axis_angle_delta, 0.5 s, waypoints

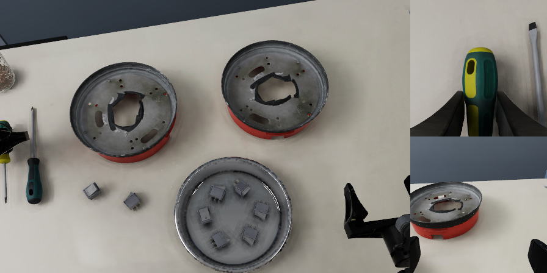R 197 -303 188, 98 4 -20, 2 -100 -8, 100. L 457 436 35, 53 5 -85, 11 -99 0, 28. Camera 14 -12 852, 43 -1 -90, -12 -99 -4

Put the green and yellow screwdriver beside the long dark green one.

left position: 0.5 0.4 -1.2; rotation: 0.29 -0.83 0.47 1.4; gripper: 0.0
